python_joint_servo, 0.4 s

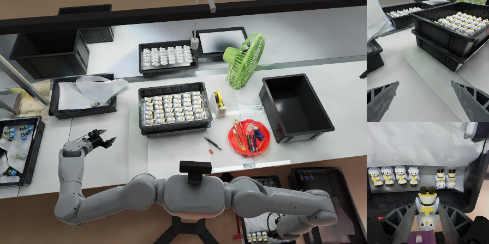R joints 45 5 -147 -87 80 -2 -9, -122 -520 -110, -16 -14 -98, 14 -98 12, 28. L joints 152 -22 -137 -83 -54 4 -52, 355 495 177, 70 -42 -57, -51 -86 1, 78. Camera -139 28 1305, 47 3 -88, 5 -100 0
right.servo_j([0.785, 0.089, -2.564, -1.518, 1.402, -0.031, -0.155])
right.gripper.move(0.028)
left.servo_j([2.659, -0.390, -2.399, -1.442, -0.934, 0.066, -0.907])
left.gripper.move(0.078)

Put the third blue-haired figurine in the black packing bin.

right.servo_j([0.794, 0.124, -2.561, -1.479, 1.391, -0.028, -0.143])
right.gripper.move(0.000)
